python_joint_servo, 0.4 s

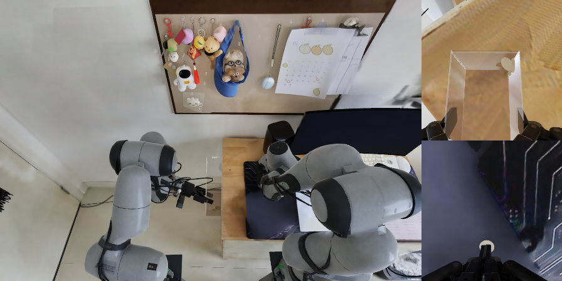R joints -15 -2 22 -161 -21 153 -57, 354 -279 44, -4 -18 -98, 99 -11 -2, 2. L joints -11 52 5 -123 -79 101 -54, 351 40 -73, -30 -91 -29, 69 1 -72, 81. Camera -116 24 1159, 56 1 -83, -2 -100 -3
right.servo_j([-0.265, -0.043, 0.389, -2.803, -0.371, 2.665, -1.003])
right.gripper.move(0.002)
left.servo_j([-0.194, 0.901, 0.094, -2.140, -1.373, 1.764, -0.947])
left.gripper.move(0.081)

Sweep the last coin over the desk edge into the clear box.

right.servo_j([-0.294, -0.096, 0.349, -2.856, -0.375, 2.705, -1.082])
left.gripper.move(0.042)
